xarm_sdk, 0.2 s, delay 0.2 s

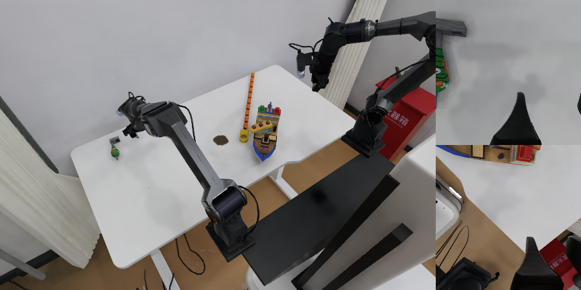R 208 -249 307, 14 -15 -98, 75 -63 20, 38. L 558 315 94, 31 -16 -94, -5 -99 15, 60. Camera -257 508 932, 53 -37 -77, -57 -82 0
right.set_servo_cartesian([208.0, -249.4, 307.0, 168.2, 1.5, 49.3])
right.set_gripper_position(256)
left.set_servo_cartesian([557.6, 315.0, 94.4, 170.9, -18.4, -0.1])
left.set_gripper_position(410)

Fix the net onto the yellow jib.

right.set_servo_cartesian([208.1, -249.2, 307.2, 168.2, 1.4, 49.3])
right.set_gripper_position(251)
left.set_servo_cartesian([567.5, 381.1, 79.6, 174.5, -22.5, -3.4])
left.set_gripper_position(412)
